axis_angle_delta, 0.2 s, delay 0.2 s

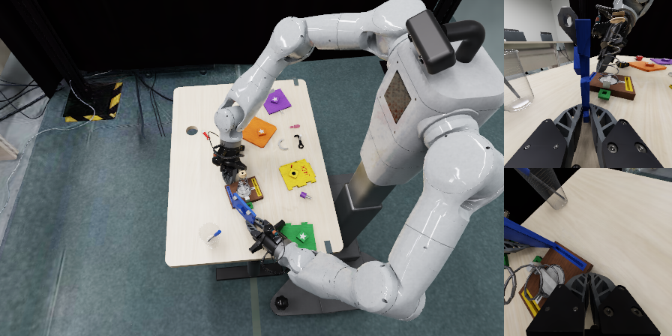R 467 -91 13, 13 53 -84, 71 -64 -29, 0. L 405 71 18, 57 -75 -33, -80 -60 -2, 8. Camera 428 470 1071, -4 -50 -86, -100 9 0

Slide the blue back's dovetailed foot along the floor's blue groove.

right position: -1.0 2.0 0.2; rotation: 0.79 0.29 0.54 2.5
left position: -0.1 -0.2 0.1; rotation: 0.00 -0.14 -0.99 0.2; gripper: 0.0
